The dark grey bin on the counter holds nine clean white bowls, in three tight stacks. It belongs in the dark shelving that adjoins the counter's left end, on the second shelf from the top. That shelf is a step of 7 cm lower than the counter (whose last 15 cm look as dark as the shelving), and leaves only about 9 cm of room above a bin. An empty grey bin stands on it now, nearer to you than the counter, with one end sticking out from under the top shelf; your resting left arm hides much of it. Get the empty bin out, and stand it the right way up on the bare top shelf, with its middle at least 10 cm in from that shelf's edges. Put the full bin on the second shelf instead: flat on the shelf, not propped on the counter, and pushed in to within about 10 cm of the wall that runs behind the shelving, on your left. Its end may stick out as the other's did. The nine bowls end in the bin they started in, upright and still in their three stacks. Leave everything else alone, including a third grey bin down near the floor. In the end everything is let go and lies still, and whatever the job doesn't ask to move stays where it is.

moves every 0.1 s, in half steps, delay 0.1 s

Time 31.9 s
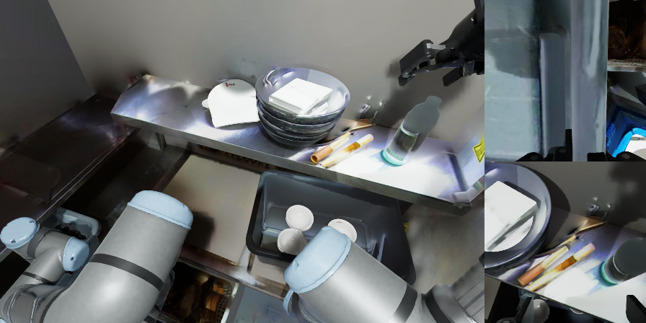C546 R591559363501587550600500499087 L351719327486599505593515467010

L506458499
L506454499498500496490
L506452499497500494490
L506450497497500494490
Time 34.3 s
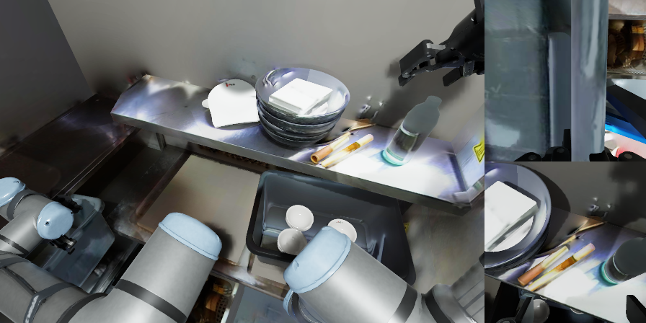C546 R591559363501587550600500499087 L363693335500600500595500468013

L525486542
L527488541
L527488541
L527490543500500500490
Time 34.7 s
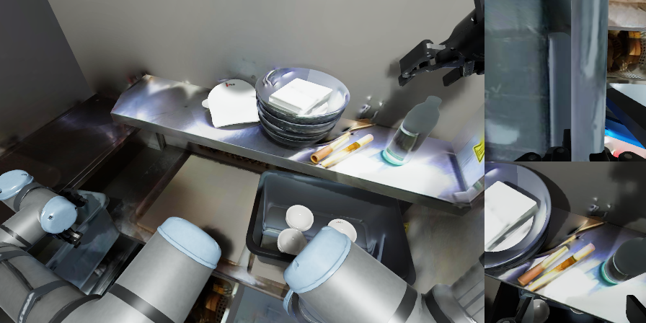C546 R591559363501587550600500499087 L367692340501600500595499468013

L527490543
L525490543498498500490
L525490543
L525490543
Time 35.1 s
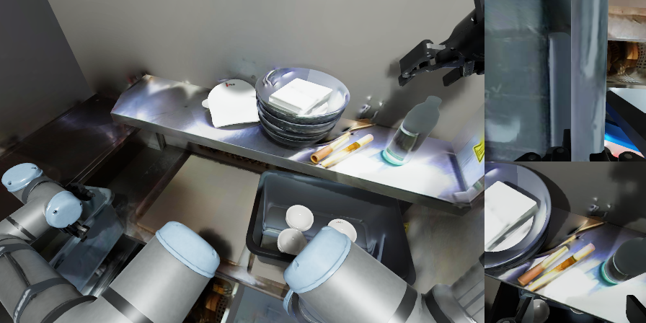C546 R591559363501587550600500499087 L370691345501600499595499469013

L525490542
L527490543500498498490
L527490543
L527490543
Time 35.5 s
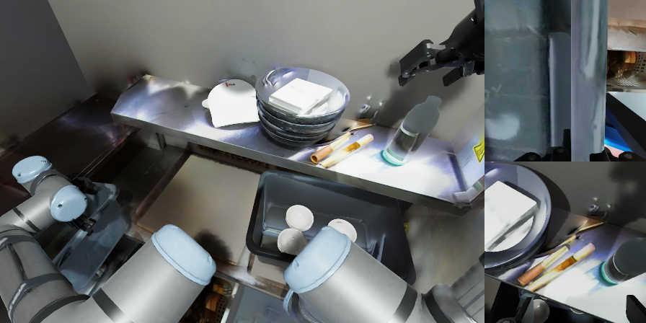C546 R591559363501587550600500499087 L373691350501600498595498470013

L527490543
L527490543
L527490543
L525490543
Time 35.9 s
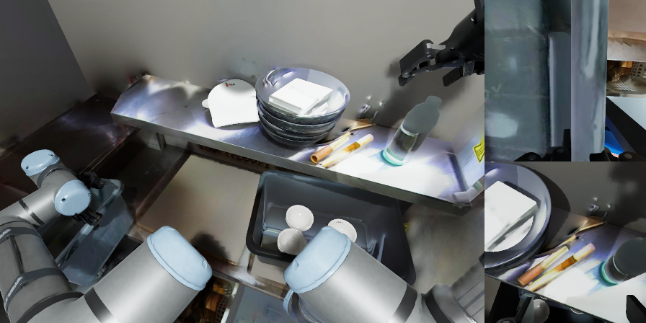C546 R591559363501587550600500499087 L377690354502600498595497470013

L525490543500498500490
L525490543
L527490543
L527490543500498498490
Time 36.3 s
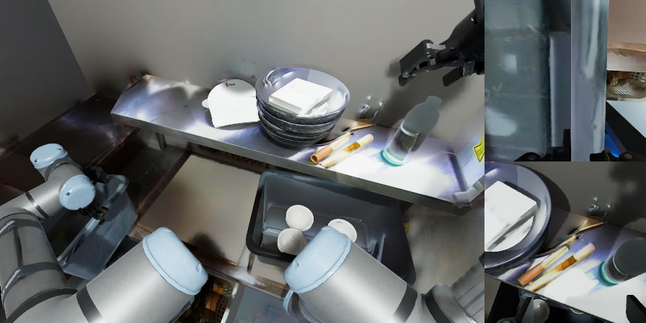C546 R591559363501587550600500499087 L380689359503600498596497471013

L527490543
L527490543
L527492543
L527492543
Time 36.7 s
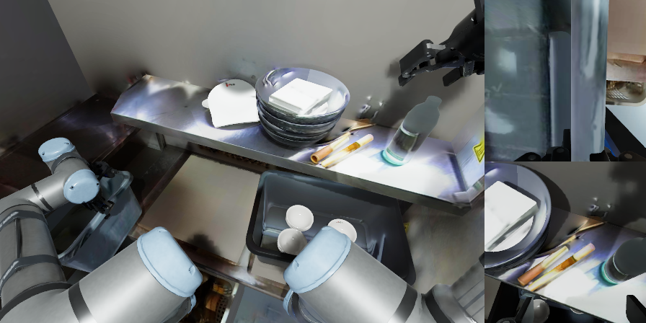C546 R591559363501587550600500499087 L383688364503600498596496471013

L529492543500500498490
L529492543
L529490543
L529490543
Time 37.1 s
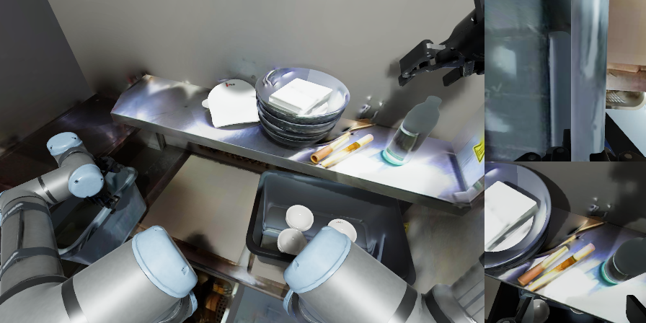C546 R591559363501587550600500499087 L387688369504600497596495471013

L529490543
L531492543500498500490
L531492543
L531492541
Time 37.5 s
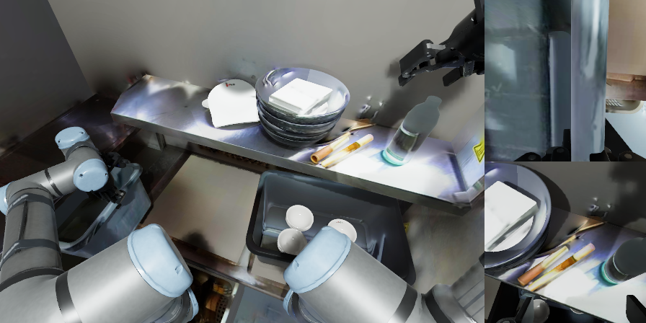C546 R591559363501587550600500499087 L391687373505600497596495472013

L532492537
L536494532
L540496530
L541496528
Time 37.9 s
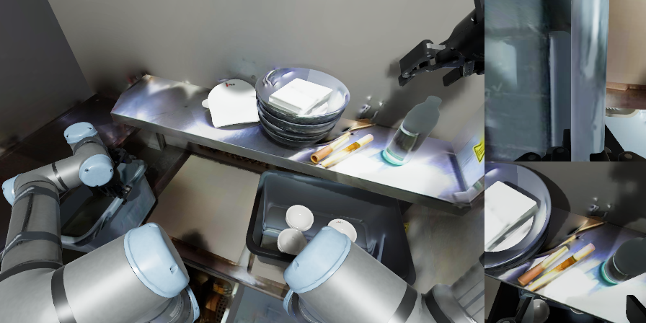C546 R591559363501587550600500499087 L395686377505600497596494472013

L543496527
L543498527
L545498525
L543498525
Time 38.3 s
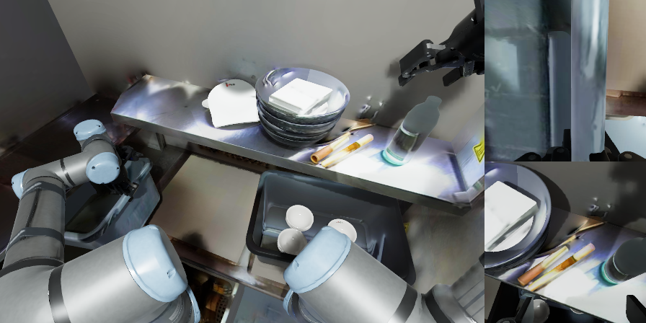C546 R591559363501587550600500499087 L400686380505600497596495472012

L544500519
L546502513500502502490
L547502507
L549504503
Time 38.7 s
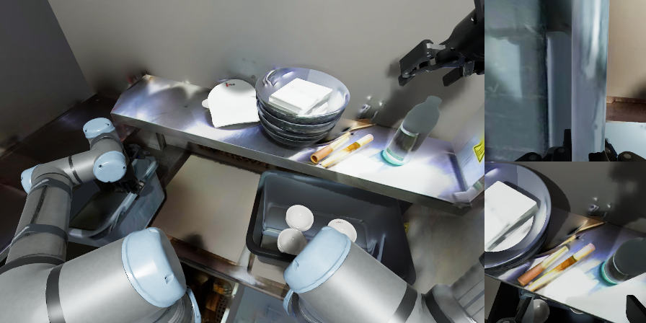C546 R591559363501587550600500499087 L405686382504600497596495472012

L548506499502502504490
L550506496
L550504496
L548504497502502504490
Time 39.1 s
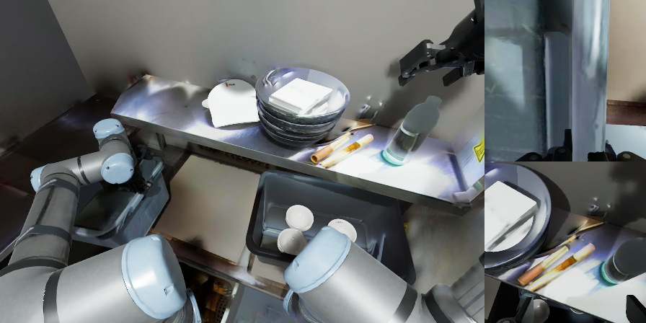C546 R591559363501587550600500499087 L412687382503600497596496471011

L547506493
L547506491
L547506489502502504490
L547508489
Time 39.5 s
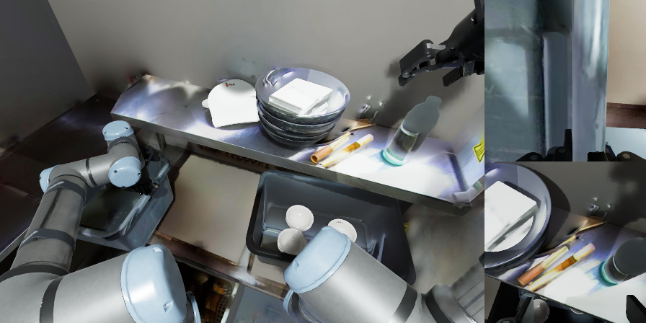C546 R591559363501587550600500499087 L417688381502600498596497471010

L547508487502502504490
L547508487502502504490
L547508487502502504490
L547508487502502504490
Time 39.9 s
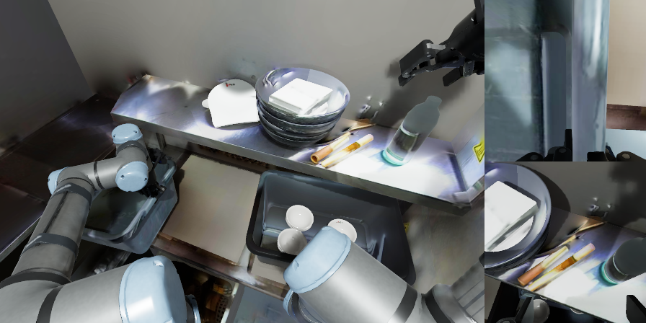C546 R591559363501587550600500499087 L422689379501600498595499470010

L547508487502502504490
L547508487502504504490
L549508486
L549508486502504504490
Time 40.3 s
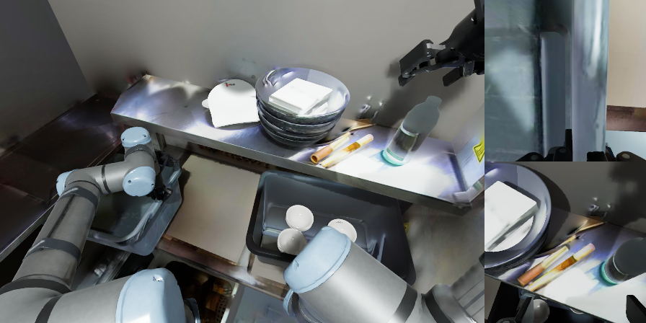C546 R591559363501587550600500499087 L428690377499600499595501469010

L549508486
L549508486502502504490
L547508485
L547508485502502504490
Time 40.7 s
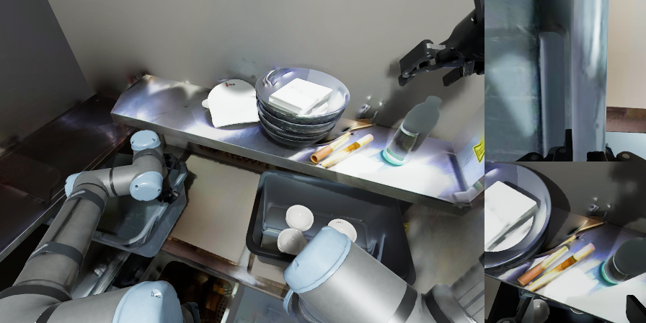C546 R591559363501587550600500499087 L434691375498600500595502468010

L547508485
L547508487500502504490
L547508487500502504490
L549508486502502504490
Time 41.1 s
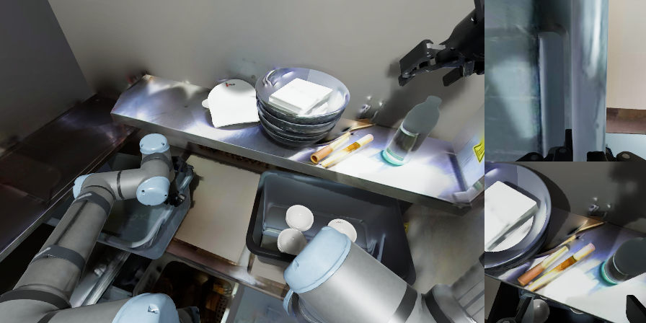C546 R591559363501587550600500499087 L439692374496600500594503467010

L549508486
L549508486502502504490
L549508486
L547508487502502504490
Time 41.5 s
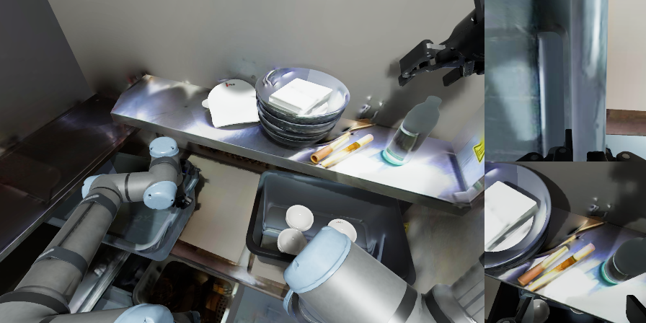C546 R591559363501587550600500499087 L445693372495600501594505466010

L547508487
L547508487502504504490
L547508487
L547508485502504504490
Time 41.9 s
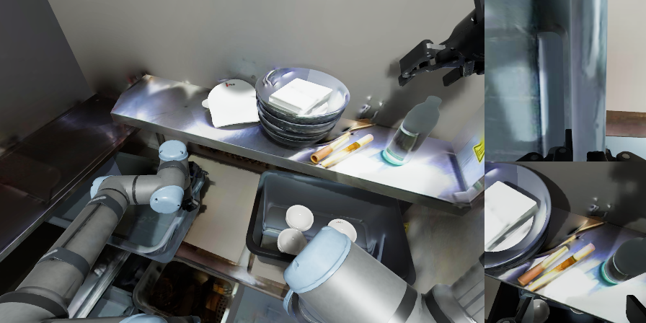C546 R591559363501587550600500499087 L451694370493600502593507465010

L547508485
L547508485502502504490
L549508486
L547510487502502504490
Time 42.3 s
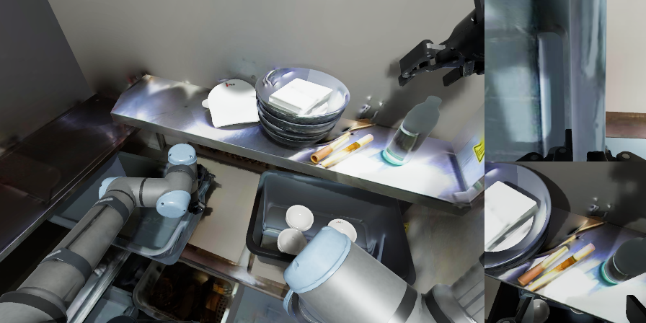C546 R591559363501587550600500499087 L456695369492600502593508464010

L547510487
L547510487502502504490
L547510487
L549510486502502504490
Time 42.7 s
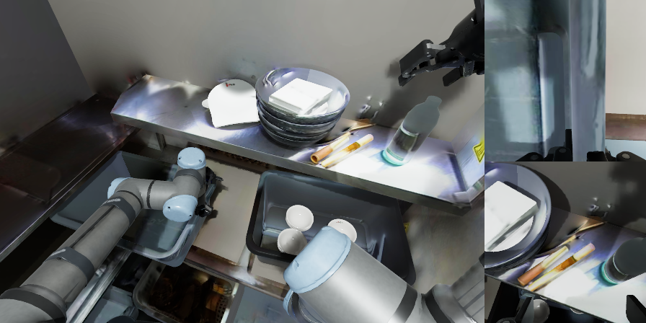C546 R591559363501587550600500499087 L461696367491600503593510464010

L549508486
L549508486502504504490
L549508486
L547508487
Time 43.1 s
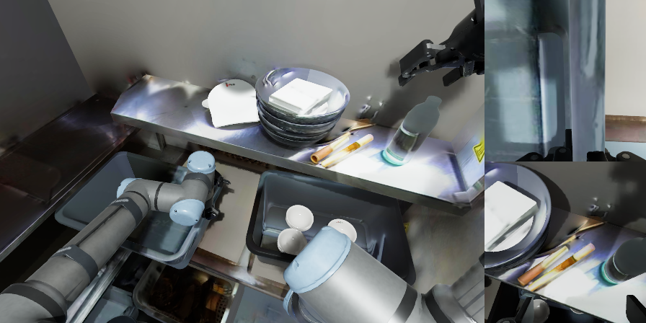C546 R591559363501587550600500499087 L467698365490599504592511463010

L535506490
L533506492502502504490
L531504492
L532504494
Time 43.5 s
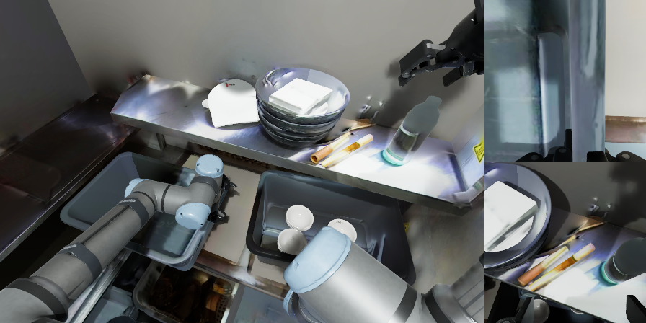C546 R591559363501587550600500499087 L472699363488599504592512462010

L532504494
L530504495
L528502495502502502490
L526502495
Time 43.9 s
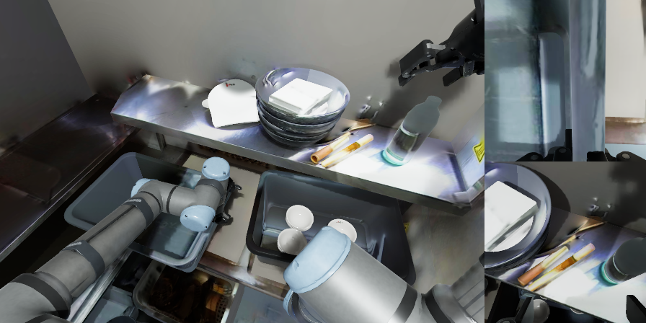C546 R591559363501587550600500499087 L475699362488599505591513462010

L524502497
L520502498
L518500500
L518500500
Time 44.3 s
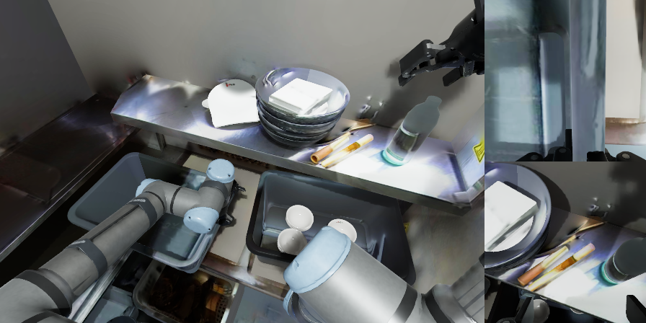C546 R591559363501587550600500499087 L477700361487599505591514461010

L516500500502500502490
L514500498
L514500498
L512500501
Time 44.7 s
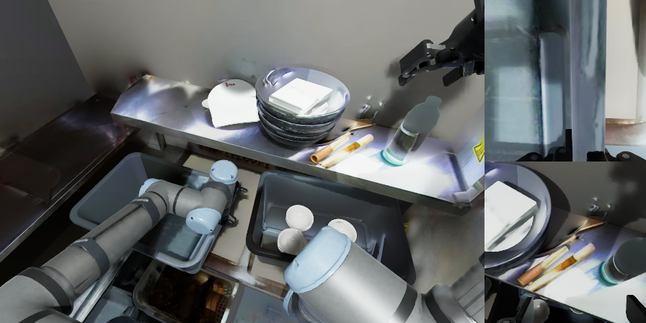C546 R591559363501587550600500499087 L479700361487599505591514461010

L510500501
L510498501
L510498501
L510498501
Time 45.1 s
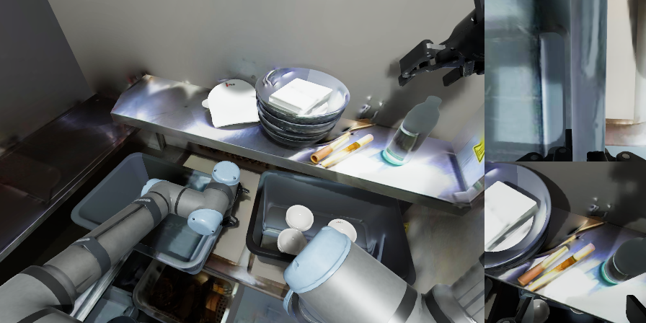C546 R591559363501587550600500499087 L480700361486599505591515461010

L510498501502502502490
L510500501
L508500501
L508500501
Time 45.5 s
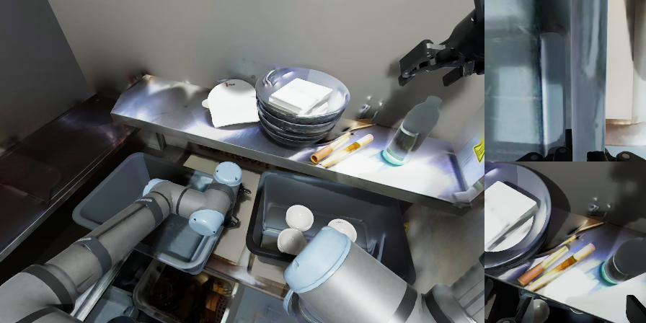C546 R591559363501587550600500499087 L481701360486599506591515461010

L508498501
L508498503
L508498503
L506498503
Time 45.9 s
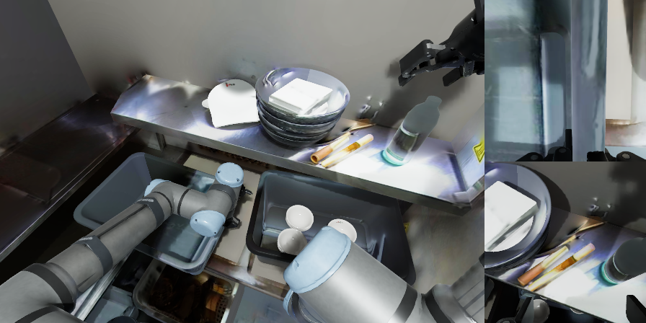C546 R591559363501587550600500499087 L482701360486599506591515461010

L504498504
L502498504
L502498504
L502498504
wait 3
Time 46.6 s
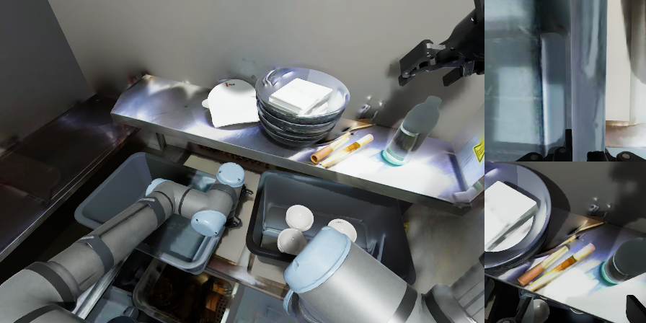C546 R591559363501587550600500499087 L482701360486599507591516461010

hold
L500496498500500500540
L500492498498500500540
L502480498498500500540
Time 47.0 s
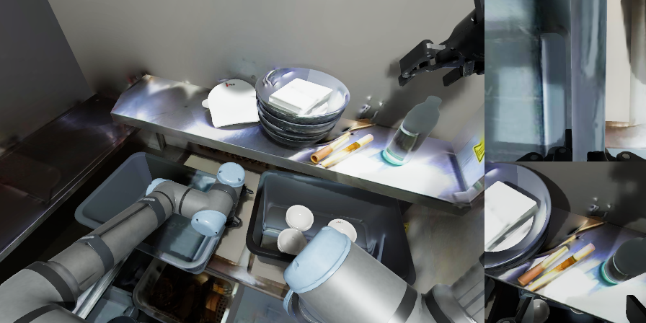C546 R591559363501587550600500499087 L483700361486599507591516461010

L504470496498500500540
L503462494498500500540
L505460493500500500533
L505458493500500500519
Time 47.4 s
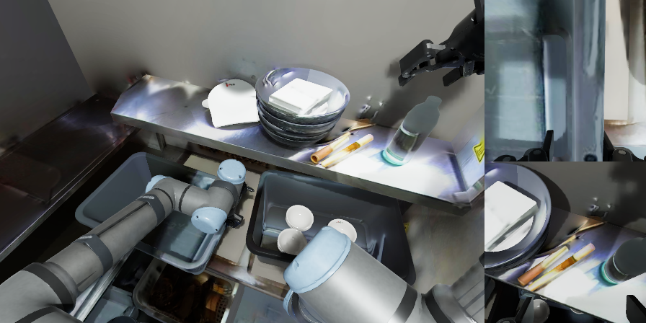C546 R591559363501587550600500499087 L483696361486599507590516460052

L505456493500500500513
L505454493500500500510
L505454493
L505466493
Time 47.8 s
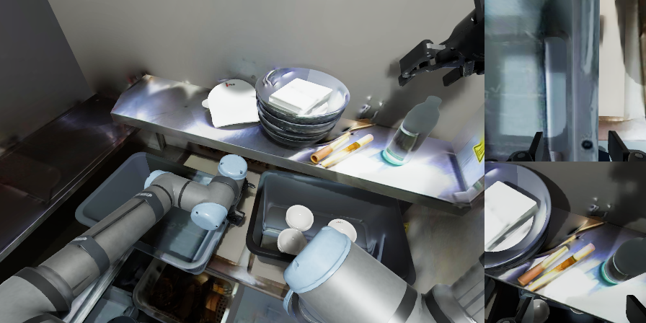C546 R591559363501587550600500499087 L484691360486599507590516461063

L503478494
L501488494
L500496496
L500498496
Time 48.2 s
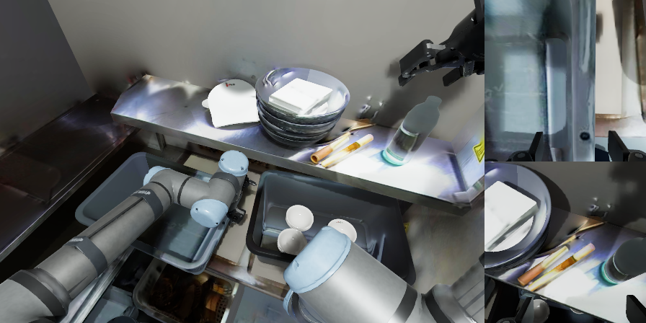C546 R591559363501587550600500499087 L484688360486599507590516461063

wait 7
L498502498
L494502501498502500500
L486500502498504500500
L478498504496508500500
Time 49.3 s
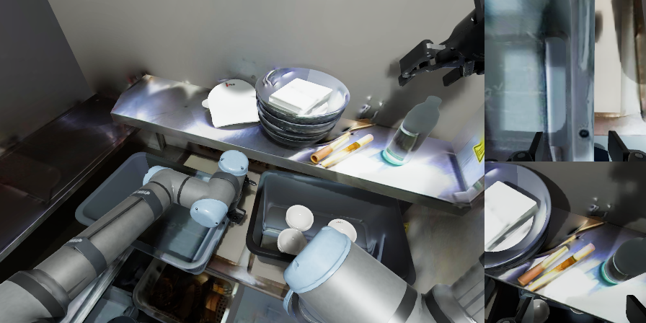C546 R591559363501587550600500499087 L484688360486599507590516460063

L468496506496512498500
L459494509494516499500
L451494510494520499500
L443492508494524499500
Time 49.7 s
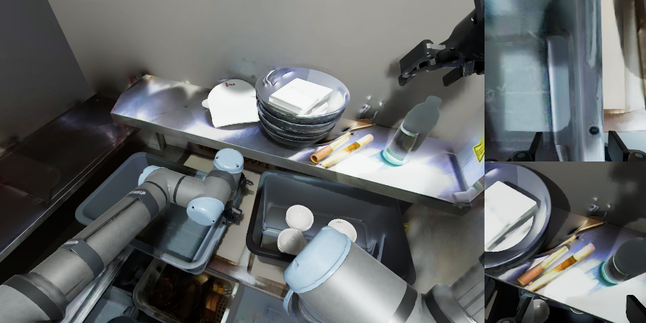C546 R591559363501587550600500499087 L480688360486599505588515455063

L435492509494528497500
L426492508494532497500
L420490507492534497500
L416490505491536495500
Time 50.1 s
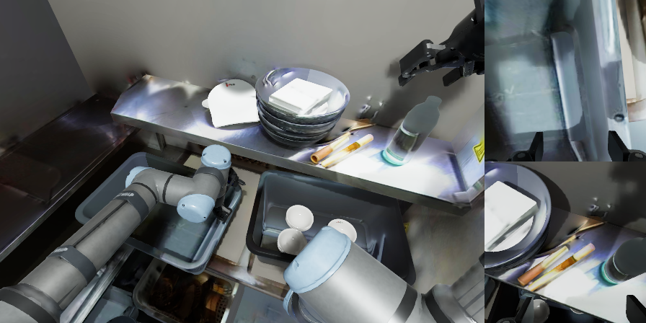C546 R591559363501587550600500499087 L472686361488599504582512445063

L412490502491538495500
L407490500491542495500
L405490497493544495500
L403490495493546495500
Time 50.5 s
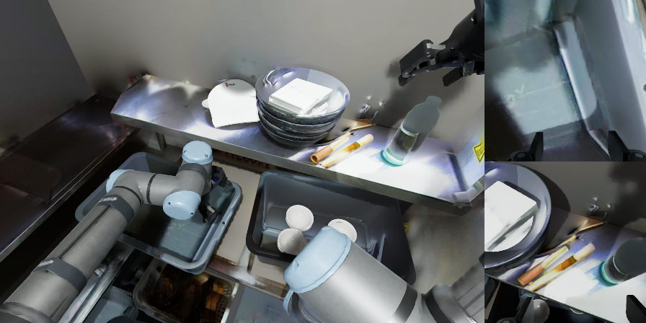C546 R591559363501587550600500499087 L462685362491600502572508431063

L402492491495548492500
L402492487495548492500
L401492483497550492500
L403492481497550492500
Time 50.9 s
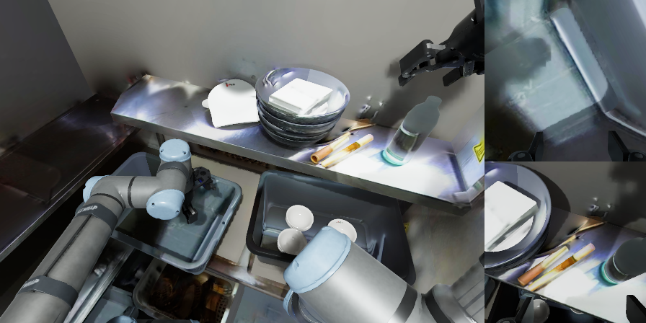C546 R591559363501587550600500499087 L450684361494600501557505418063

L405494478499552492500
L407494476499552494500
L411496474501552494500
L412496470501552494500
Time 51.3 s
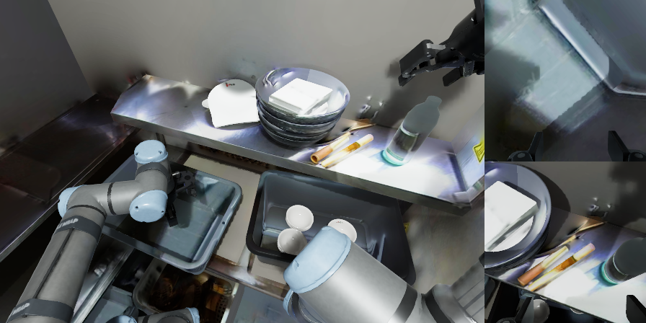C546 R591559363501587550600500499087 L439683358498600502539503408063

L416498469503552494500
L420498467504552496500
L424500466506552495500
L430500466506550497500
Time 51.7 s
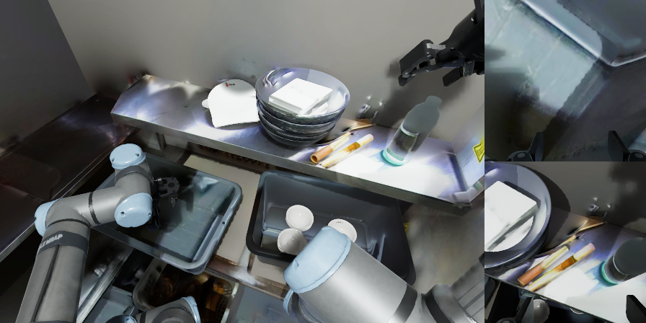C546 R591559363501587550600500499087 L429683354501600503518503402063

L434502467506548497500
L438502467506546497500
L442502468506546499500
L446502468508544499500
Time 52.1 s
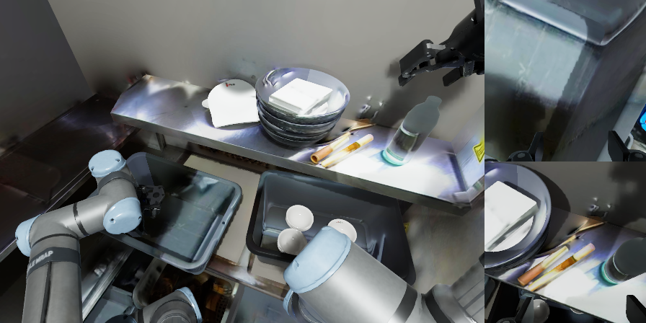C546 R591559363501587550600500499087 L421683350503600506498506400063

L450504469508542499500
L454504471508538501500
L459504472506536501500
L463504476506532501500
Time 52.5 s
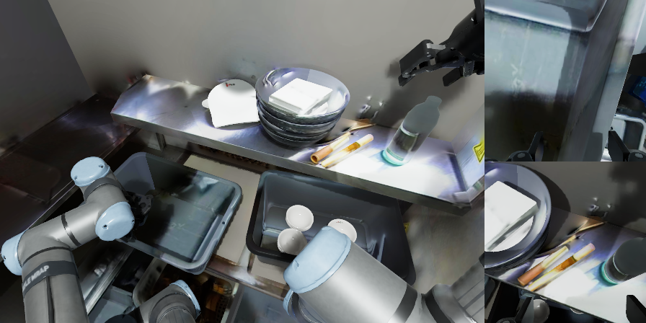C546 R591559363501587550600500499087 L415683347504600508481509402063

L467504477506530501500
L472504481506526501500
L476504483504524502500
L480502486504520502500
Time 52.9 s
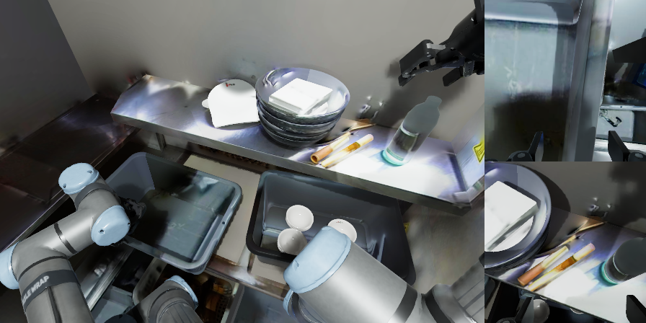C546 R591559363501587550600500499087 L412683344504599510469511406063

L485502488502516502500
L489502491502510502500
L493502495502506500500
L496502496
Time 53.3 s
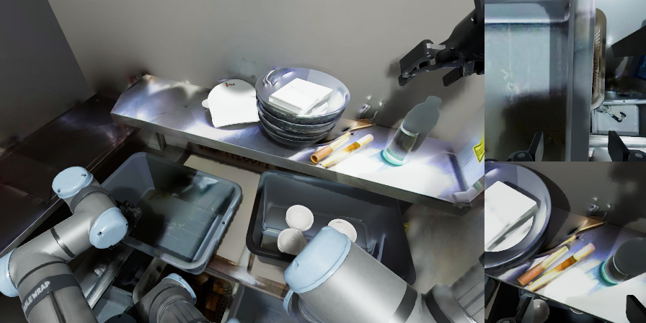C546 R591559363501587550600500499087 L410684343504599511463512408063

hold
hold
hold
hold
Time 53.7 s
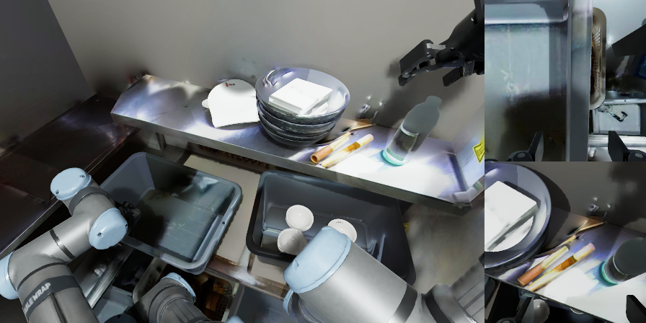C546 R591559363501587550600500499087 L410684343505599512463513408063

hold
L498514502
L495548511498502502500
L494592517
L496632521498504500500
